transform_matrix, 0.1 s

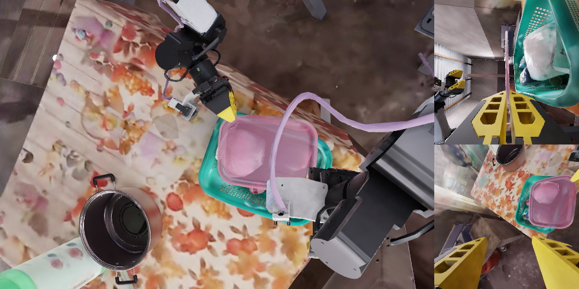R -397 -158 129, -66 24 -72, 70 53 -47, 69. L -381 99 -90, -46 -89 -8, -5 11 -99, 2. Camera -211 -134 696, -28 27 -92, 47 -80 -38
right matrix: -0.269 0.705 -0.656 -0.397 0.811 0.533 0.240 -0.158 0.519 -0.468 -0.715 0.129; gripper: 0.069
left matrix: -0.888 -0.045 -0.457 -0.381 0.451 0.111 -0.886 0.099 0.091 -0.993 -0.078 -0.090; gripper: 0.002

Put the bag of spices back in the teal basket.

right matrix: -0.269 0.707 -0.655 -0.397 0.812 0.532 0.241 -0.158 0.518 -0.467 -0.717 0.129
left matrix: -0.892 -0.049 -0.450 -0.382 0.440 0.139 -0.887 0.098 0.106 -0.989 -0.102 -0.109; gripper: 0.000
